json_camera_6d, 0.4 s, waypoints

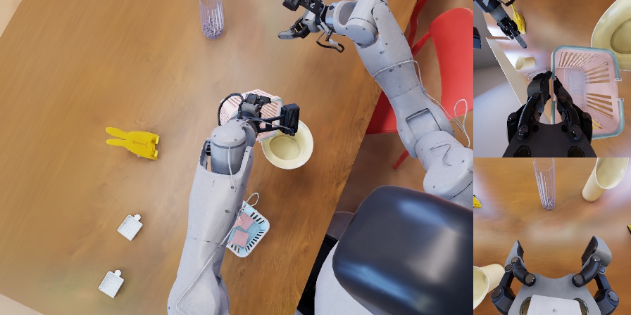R 141 -389 1244, -71 -23 67, 44 -88 17, 121. L 57 -144 1145, 31 -55 78, 1 82 57, 2. Camera 1368, 0 -19 -98
{"right": {"position": [0.141, -0.389, 1.244], "rotation": [-0.551, -0.419, -0.721, 0.444, -0.879, 0.172], "gripper": 0.121}, "left": {"position": [0.057, -0.144, 1.145], "rotation": [0.952, 0.171, -0.255, 0.005, 0.820, 0.572], "gripper": 0.002}}

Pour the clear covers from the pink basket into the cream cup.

{"right": {"position": [0.141, -0.389, 1.244], "rotation": [-0.551, -0.419, -0.721, 0.444, -0.880, 0.172], "gripper": 0.121}, "left": {"position": [0.062, -0.155, 1.151], "rotation": [0.953, 0.196, -0.230, -0.027, 0.814, 0.581], "gripper": 0.000}}
